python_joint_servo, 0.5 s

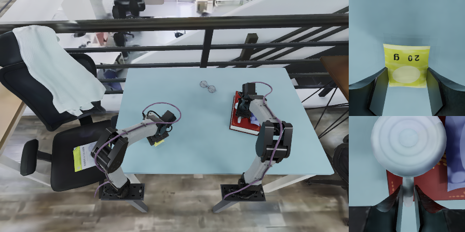R joints -3 103 78 -39 8 12, 400 -336 91, 43 -16 -89, -29 -96 3, 16. L joints -39 96 62 -48 -26 -70, 270 142 50, 37 26 -89, 55 -83 -1, 56. Camera -181 30 974, 55 1 -84, 1 -100 -1
right.servo_j([-0.054, 1.791, 1.358, -0.681, 0.143, 0.207])
right.gripper.move(0.016)
left.servo_j([-0.676, 1.683, 1.089, -0.829, -0.455, -1.218])
left.gripper.move(0.056)

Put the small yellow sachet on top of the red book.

right.servo_j([-0.070, 1.788, 1.310, -0.594, 0.105, 0.188])
right.gripper.move(0.000)
left.servo_j([-0.707, 1.731, 1.056, -0.767, -0.493, -1.282])
left.gripper.move(0.015)
